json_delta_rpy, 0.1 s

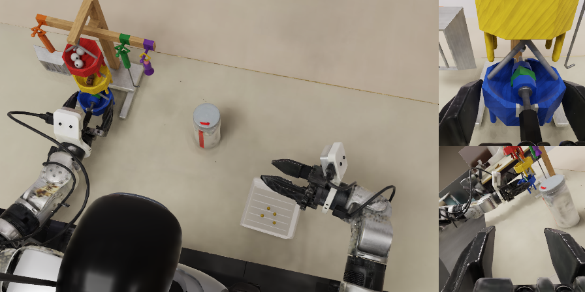R 258 -139 152, 20 98 -10, 82 -22 -54, 44. L 350 227 62, 99 -1 -13, -1 -100 -1, 64. Camera -22 -115 992, 34 8 -94, 24 -97 0

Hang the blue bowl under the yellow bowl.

{"left": {"position": {"x": 1.1, "y": 0.0, "z": -0.1}, "grip": 0.28}}
